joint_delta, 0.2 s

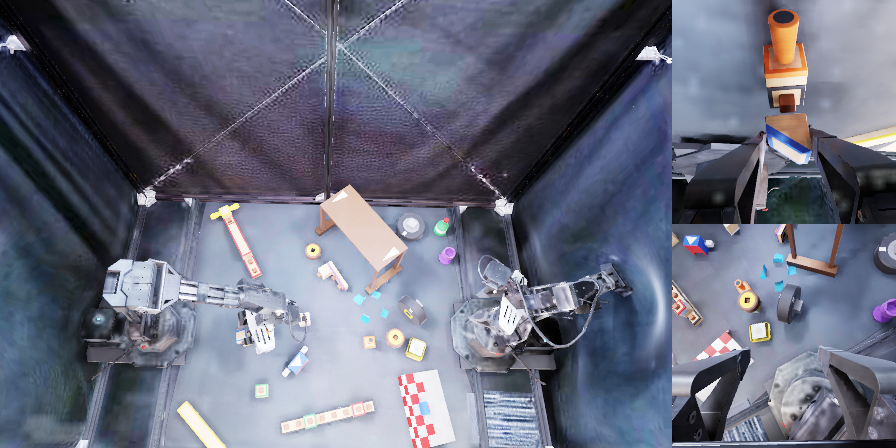R joints 22 -72 43 -17 92 49, 24 -365 254, 12 52 -85, 86 -48 -17, 61. L joints 4 11 25 -9 84 -14, -20 220 71, -18 48 -86, -94 -34 1, 31. Camera -228 6 1245, 42 -3 -91, 1 -100 3

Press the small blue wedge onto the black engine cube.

L500503493497496500487
